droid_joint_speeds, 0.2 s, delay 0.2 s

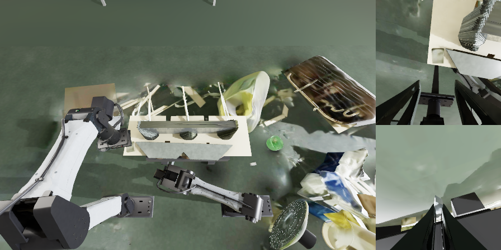R joints 70 192 107 10 29 -97, 219 112 23, 53 4 -84, 23 95 20, 13. L joints 5 84 64 -72 0 -6, 237 271 530, -2 0 -100, 18 -98 -1, 64. Camera 57 -2 1138, 41 0 -91, -1 -100 0

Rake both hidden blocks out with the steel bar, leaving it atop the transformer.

[-0.09, -0.01, 0.07, -0.37, 0.04, 0.61, 1.00, 0.00, 0.00, 0.00, 0.00, 0.00, 0.00, 0.35]
